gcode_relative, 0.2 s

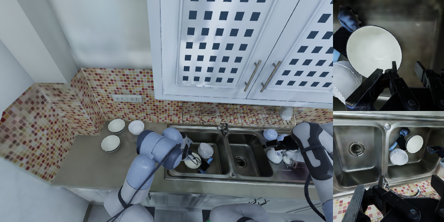R 339 -500 566, 24 33 -91, -8 94 32, 88. L 461 -51 140, 1 -14 -99, 1 99 -14, 40. Camera -105 68 1345, 67 3 -74, 5 -100 0

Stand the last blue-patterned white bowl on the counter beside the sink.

T2 G91 G1 X0.0 Y-2.8 Z-20.8 A-0.1 B0.6 C0.0 S40.3
